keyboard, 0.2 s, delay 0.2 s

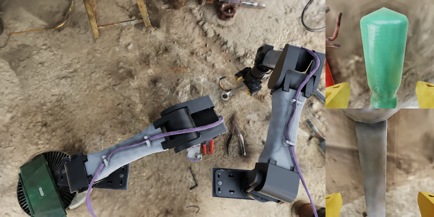R 388 848 364, -1 100 -2, 50 -2 -86, 76. L 106 848 96, -1 100 -1, -100 -1 6, 64. Camera 876, -4 96 28, 100 4 0

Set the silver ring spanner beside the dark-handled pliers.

R> f1 s1 L> a19 r35 w10 q5
